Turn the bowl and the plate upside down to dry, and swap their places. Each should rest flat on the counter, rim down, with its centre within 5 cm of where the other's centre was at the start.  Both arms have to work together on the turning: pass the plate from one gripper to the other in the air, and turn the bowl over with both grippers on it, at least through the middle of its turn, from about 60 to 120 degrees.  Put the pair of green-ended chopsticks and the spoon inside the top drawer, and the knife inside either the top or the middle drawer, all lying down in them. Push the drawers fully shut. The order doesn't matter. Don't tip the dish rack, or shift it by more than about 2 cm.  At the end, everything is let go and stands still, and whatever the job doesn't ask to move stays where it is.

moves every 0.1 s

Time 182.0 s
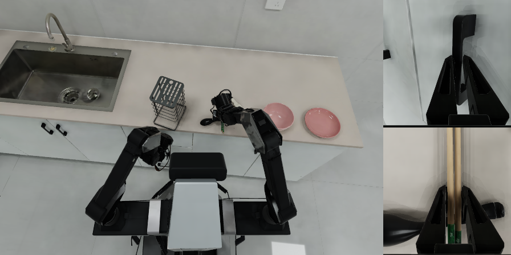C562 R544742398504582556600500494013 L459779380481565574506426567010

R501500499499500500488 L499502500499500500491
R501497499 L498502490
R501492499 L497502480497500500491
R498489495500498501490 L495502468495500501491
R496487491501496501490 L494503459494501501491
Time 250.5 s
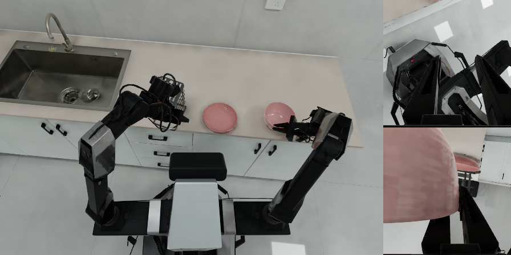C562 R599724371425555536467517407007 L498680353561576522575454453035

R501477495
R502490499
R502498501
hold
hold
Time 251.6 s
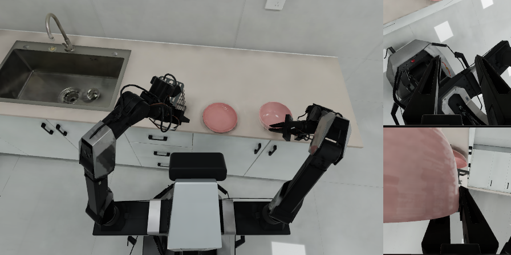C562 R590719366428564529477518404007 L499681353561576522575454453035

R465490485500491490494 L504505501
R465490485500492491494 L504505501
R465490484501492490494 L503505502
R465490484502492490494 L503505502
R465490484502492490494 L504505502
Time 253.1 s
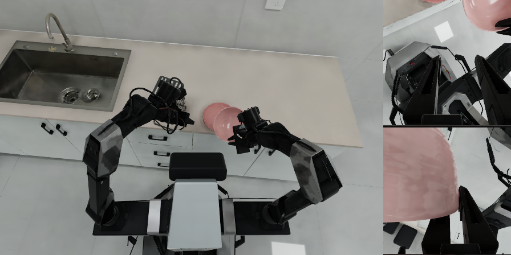C562 R542708344460587529518538409007 L503687354561577522575454453035

R468488486512495498494 L504505501
R472489487510496499494 L503504501
R481492491507497500494 L502503501
R485493493507498501494 L502502501
R486494494507499502494 L502502501
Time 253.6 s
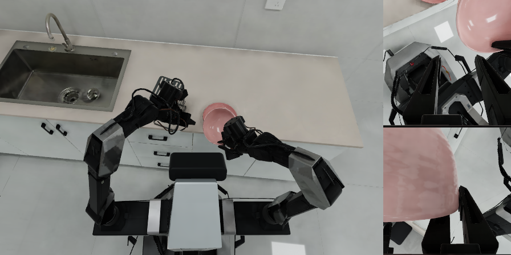C562 R532705340460583539522550417007 L504688355561577522575454453035

R486494494506498502494 L502503501
R490494495505499501494 L502503501
R492495496504500501494 L502502501
R492495497504499502494 L502501501
R492495497504499502494 L501501501
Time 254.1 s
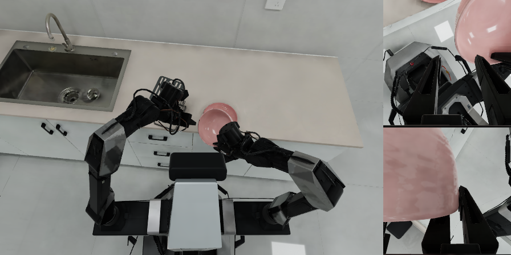C562 R527703338459580544523556421007 L505689355560577522575454453035

R493495497504500502494 L501501501
R493496497503500502494
R496497498
R498498499
R499498500
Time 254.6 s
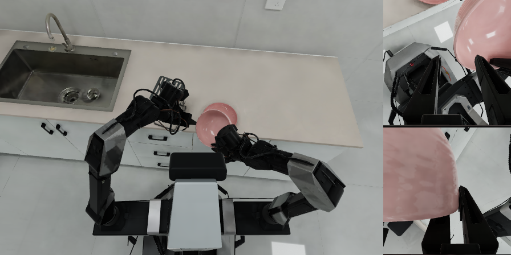C562 R525703337458578546523559422007 L505689355561576522575454453035

R499498500
R500498501
R500498501
R499498500
R499498500
R500498501
R500498501
R499498500
R499498500
R500498501
R500498500 L508510503500500500492
L515519507500500500492
R500498500 L516523506499500501495
R500498501 L513519505
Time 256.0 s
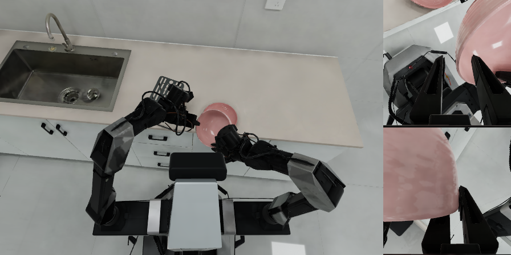C562 R525703337457578546523559422007 L510696358560577522576454453028

R499498501 L511513503
L509511503
L505506501500500500472
L502502500500500500472
L500500500500500500486
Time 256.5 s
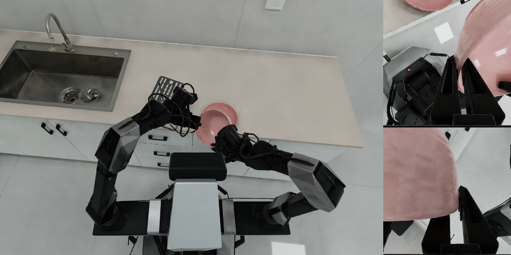C562 R525703337457578546523559422007 L514699358560577522575454453005

L499500501500500500495
L499500501500500500495
L499500501500500499495
R504496503504500497494 L502495504503500497495
R507493506508500495494 L505491506507500494495
R510488511512500492494 L509485510511500491495
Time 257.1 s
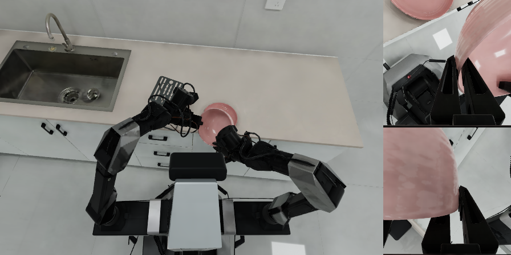C562 R528702339463577552526563427007 L516697360565571526572453449005

R512484513515500490494 L510481512514500489495
R514482515516500489494 L512478512516500488495
R514482514516500489494 L511478512516500488495
R514482515516500489494 L511478513516500488495
R514482514516500489494 L511479513515500489495
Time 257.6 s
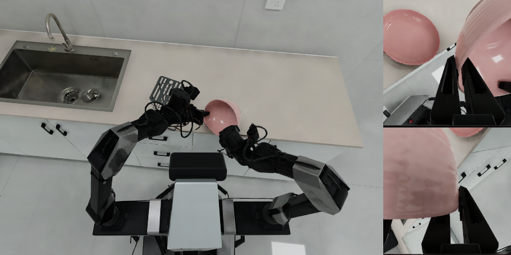C562 R535694347478565573540574446007 L522686367578546543562456435005

R514481514516500490494 L512478512515500488495
R515481514516500489494 L512477512515500488495
R515481515515500489494 L511476512515500488495
R516480515515501489494 L512476513515500488495
R516480515515501490494 L512476512516501488495
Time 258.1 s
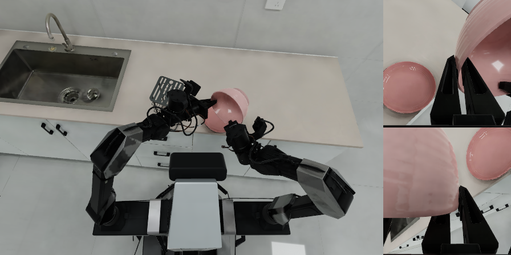C562 R543684355491544589556576468007 L528673372585516551553465423005

R515479515516500490494 L512476512516501487495
R516478515516500490494 L511476512515500487495
R516478514515500490494 L511475511515501488495
R516477514515501490494 L511475511515501488495
R516476514516501489494 L512474510516501488495
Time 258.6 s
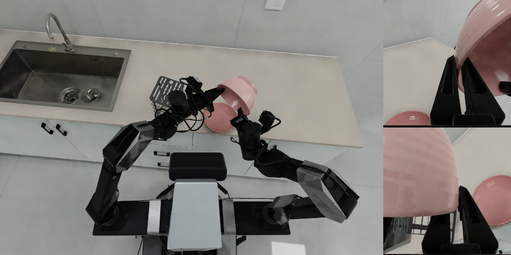C562 R551672363499518598571569488007 L534660377585483550546477414005

R515476514516501489494 L512474510516501488495
R514476514516500490494 L511474511516501488495
R514476514515500489494 L510475511515501488495
R513476514515500489494 L510475510515501488495
R510480512513499491494 L507479508513500490495
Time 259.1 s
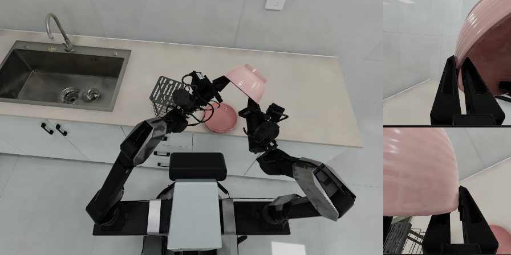C562 R559659369501491600584554504007 L540647380579454539541493409005

R507486510510499493494 L505484507510500492495
R502493506505499497494 L502492505505500496521
R499498503 L500497503502500498521
R498501501 L498498502501500499515
R498501501 L498497501
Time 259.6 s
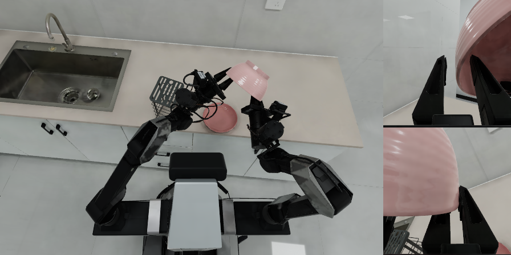C562 R560656371500484599586551508007 L541645382577447536541497409025

R498501501 L498498502
R498501501 L498498502
R498501501 L498499502
R498501501 L490504498
R498501501 L484508495
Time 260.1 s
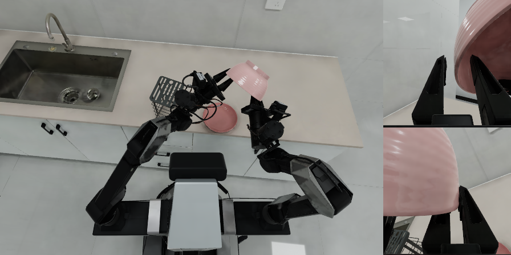C562 R560656371500484599586551508007 L540646381577446535540497408025

R498501501 L483512497
R499501501 L487504499
L490502499
L490503498
L490503498
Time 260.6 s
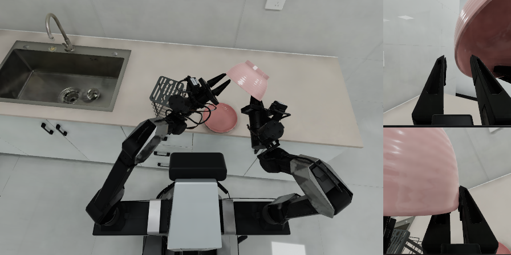C562 R560656371500484599586551509007 L535650379577447536540497409025

L490503499
L491503499
L491502499
L491502499
L493501500
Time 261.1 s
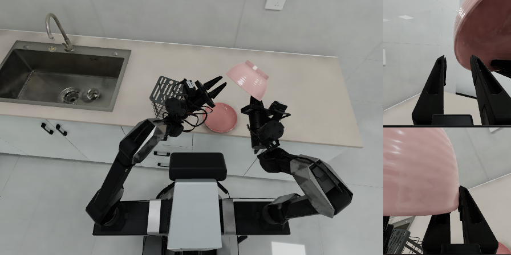C562 R560656371500484599586551509007 L532652377577447536540497409025

L495499501
L497499501
L497498502
L497498502
L497498502
L498498502
L498498502
L498499502
L497499502
L497499502
L498498502
L498498502
L498498502
R513507501495505497494 L497504501503500508500
R527514501491511494494 L495510500506500515500
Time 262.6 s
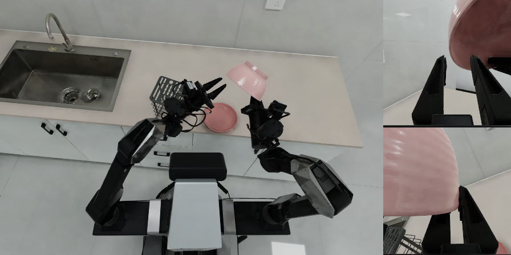C562 R562659372503489599588548503007 L532653377581452533539503408025

R525509500494510496494 L493506502504499511500
R526506499495509497494 L494507502504500510500
R532512499491511495494 L496512500506501515500
R526508499493509496494 L495510502504499511500
R526505499494510496494 L493507502504499511500
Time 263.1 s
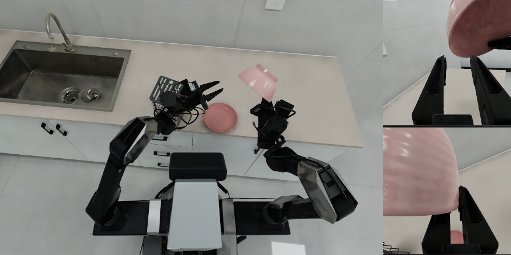C562 R574665372518502598590540483007 L531658376590467530537519409025

R532510499492512494494 L495512499507500515500
R526508499494510496494 L494509501504500511500
R526508499494510496494 L494509501504500511512
R531511500492512495494 L495516501506500515512
R526509499494509496494 L495511502504500511507
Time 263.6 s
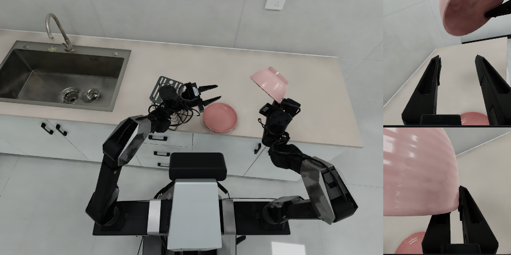C562 R587671372535512593588528463007 L530666376595486527530535411037

R526509500493509495494 L494510501504500511500
R531514500490512494494 L494515500506501514500
R525511500493510496494 L495509500504500510500
R525511501493509495494 L495510501504500511500
R531514501491512494494 L495516500507501515500
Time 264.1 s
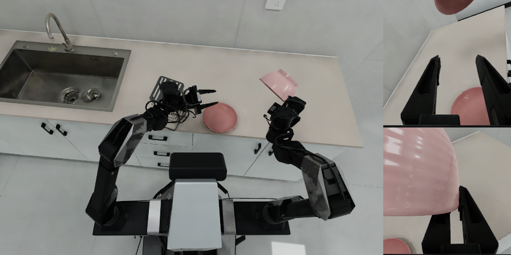C562 R600676373551520584583515446007 L529674375597506525519549415037

R525512500493510496494 L495511501504500510500
R524513501492509495494 L494511501504500510500
R531515500490512494494 L494517500506500514500
R525511500493510496494 L495512501504500511500
R525513501492510495494 L496513500504500511500
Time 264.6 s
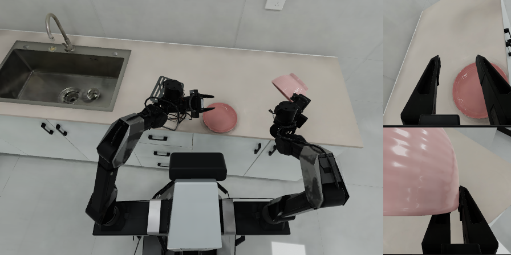C562 R612682373565525571574500432007 L527682374594524525507559419037

R530515500490512494494 L495519500507500514500
R525512500493510496494 L496515500504500510500
R525513500492509496494 L498515498504501511500
R531514500490512494494 L497521498506501515500
R525511500493510495494 L499516498503501511500
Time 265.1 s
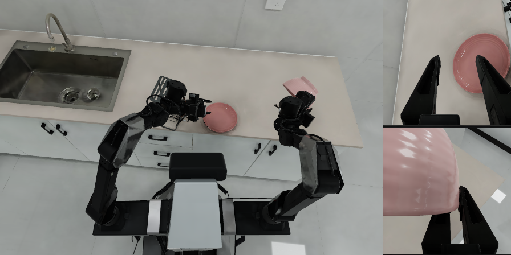C562 R625688373579528555560483422007 L525691374586542528493567426037

R524515501492509495494 L499520498504501511500
R530515500491512494494 L497525499507501514500
R525512499493510496494 L498520497503501511500
R524514500492509496494 L498521497503501511500
R530514499490512494494 L496525499506501515500
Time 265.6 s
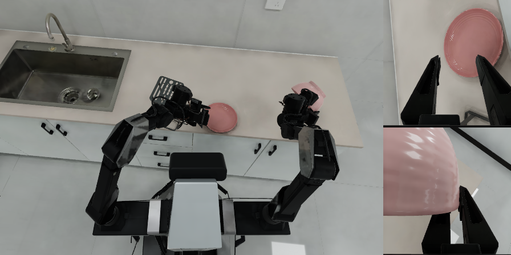C562 R636694374589527538545467417007 L523702374576556533477570432037

R525511500493510496494 L498519497504501511500
R524514501492509496494 L499523496504501511500
R529514499491512494494 L497528498506501515500
R524512499494510495494 L498522497503502511500
R525516500492509496494 L498526496503502512500
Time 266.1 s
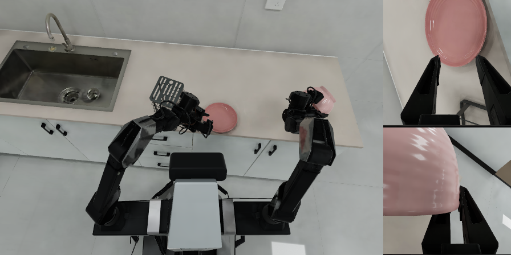C562 R649700374595523519528453417007 L522714374562569537461568438037

R530515500490511494494 L496530499506501515500
R524511499493510495494 L499523496504501511500
R524516499493510496494 L498527495503501512500
R529514500491512494494 L495533498505501515500
R524512499494509496494 L498525496503501511500
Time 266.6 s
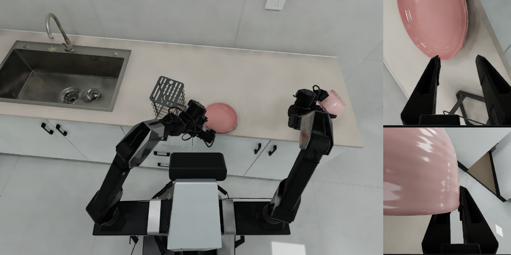C562 R661705374599515500509439421007 L521727373546577544446564445037

R523519499493509497494 L500514496500501505500
R525519499492510495494 L500502499
R524524500494509495494 L499498501
R518531498494508497494 L499498501
R509529499497505498494 L499498501
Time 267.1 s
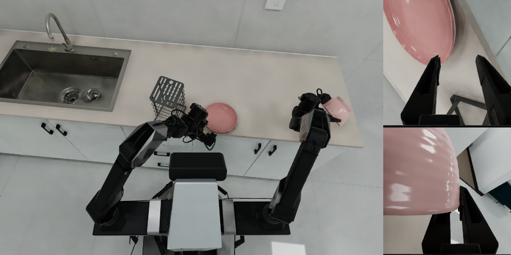C562 R671715375599508486495431428007 L521730372544579543444561445037

R504525499 L499498501
R501519498 L499498501
R500515498
R501508497504495502514
R502503496508490503514
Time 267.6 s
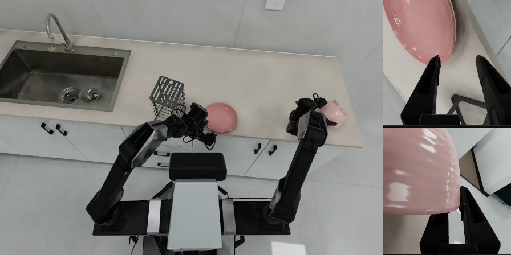C562 R672723376599509491500434425014 L521730372544579543444561445037

R502499492510488504527
R502497490513487504518
R502500488512487506525
R502503486511487507518
R502506486510488509526
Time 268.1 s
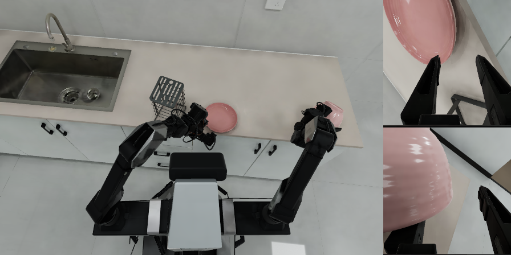C562 R672725373596519520527453416055 L521730372544579543444561445037

R502508485510488510518
R502510486509488510521
R502512486509489510513
R500515488508490511511
R499517490507490512506
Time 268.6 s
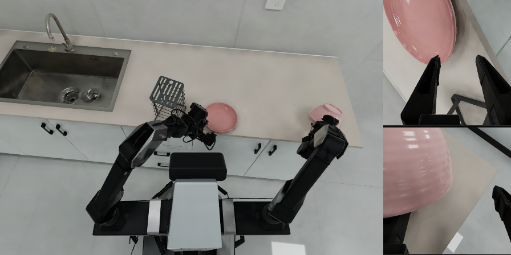C562 R672732370583532546554475420082 L521730372544579543444561445038

R497517492505490513500
R496516491504491513500
R494516491503492513500
R494516491502492512500
R494516491501493512500
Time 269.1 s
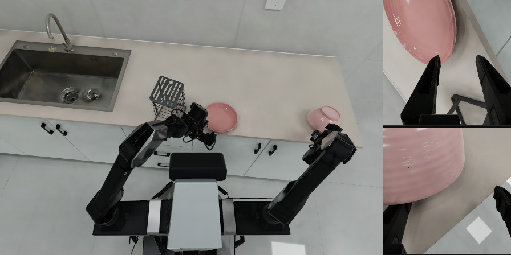C562 R669740368564545562572494431084 L521730372544579543444561445038

R495515490501494511500
R497509492500497507500
R497503491
R495500491
R494499491
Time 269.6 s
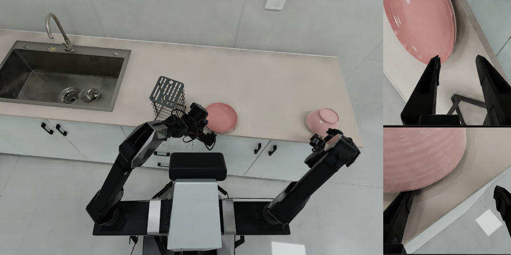C562 R667743364557550565575500434084 L521730372544579543444561445038

R496498492
R496499492
R496498492
R495498492
R497499494
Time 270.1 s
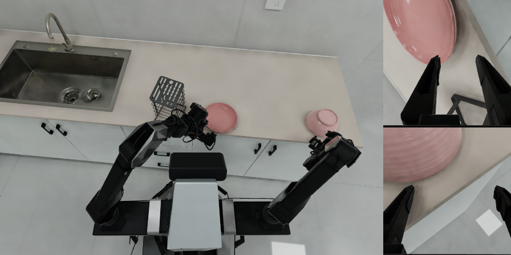C562 R665743361557550565575500434084 L521730372544579543444561445038

R498500496
R500500498
R500500498
hold
R499500498
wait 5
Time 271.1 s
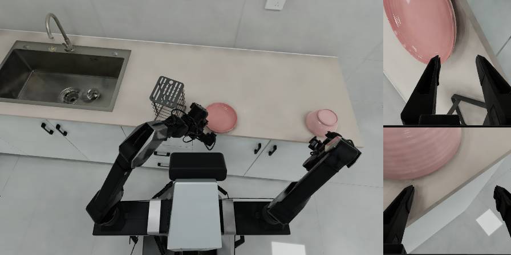C562 R665743361557550565575500434084 L521730372544579543444561445038

hold
hold
R497487495 L508511506500500500479
R494475491 L516522513500500500479
R497475493 L513522510500500500489
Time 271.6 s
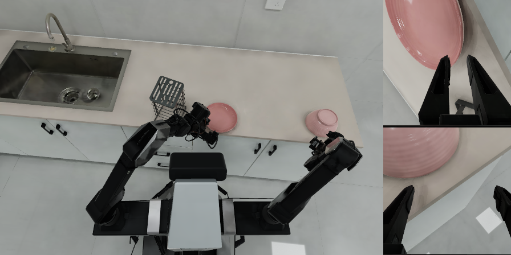C562 R663738358557550564575500433084 L524733375544578543444562445018

R497471496 L509521508
R495468496500499499500 L510515509
R496467498 L510510508
R492466502500496497500 L507512506
R484468503498493498500 L506512506
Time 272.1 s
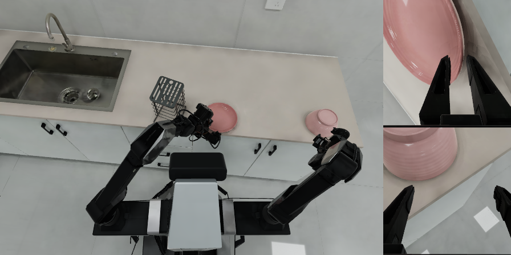C562 R660726356555553564576498436084 L527739379544578543444562445018

R486471504499493498500 L505509505
R481473506499491497500 L503505503500500500482
R473478506496489497500 L501502501500500500482
R473481506497489497500 L501500500500500500494
R473480507498489497500 L500494499
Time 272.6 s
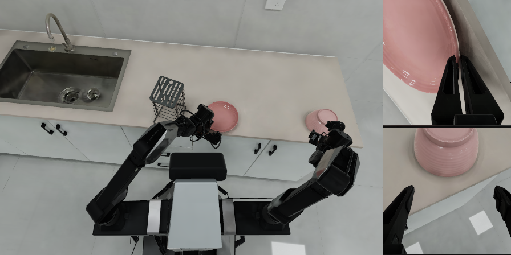C562 R649716358547555570586492449084 L528742379543579543443561445004

R469482507496487497500 L499486499501501499500
R470482507496488497500 L499483499
R470481507497488497460 L499481498504501498496
R467482507496487497460 L498483496506502499496
R470483507496488497464 L499485496506502499496
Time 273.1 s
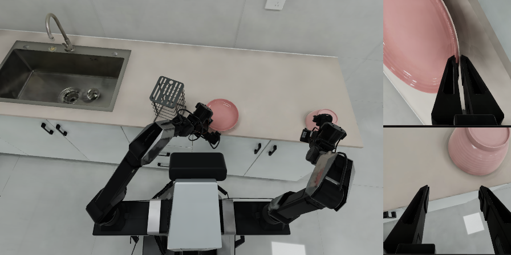C562 R633710360533559573594485469046 L527736378545577546442564449004

R470482507496488497483 L501485496508504498496
R468482507496487497494 L502485497511505498496
R471483507497488497500 L502487496510504499496
R471483506496488497500 L503488496510505498496
R468483506495487497500 L504488496512506498496
